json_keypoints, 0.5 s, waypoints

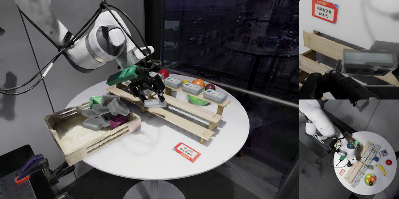R 601 -89 124, 27 -38 -89, -20 88 -43, 76. Camera 200 -490 453, 60 64 -49, 73 -69 -1
{"arm": {"points": [568.7, -43.8, 230.7, 610.3, -131.1, 145.0, 591.5, -46.5, 103.5]}}

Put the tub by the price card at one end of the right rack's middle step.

{"arm": {"points": [588.1, -48.9, 237.2, 668.9, -76.9, 148.4, 664.8, -20.6, 144.9]}}
